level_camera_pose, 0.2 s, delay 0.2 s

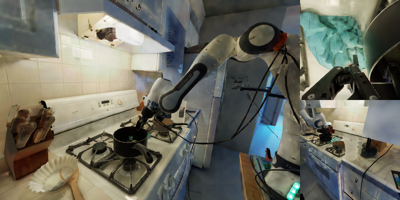R -51 330 676, -39 92 10, -32 -4 -95, 37. Camera 413, 1 20 98, 100 -6 0
R487583419461592510468496405037

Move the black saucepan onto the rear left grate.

R486583420459591510468496405039
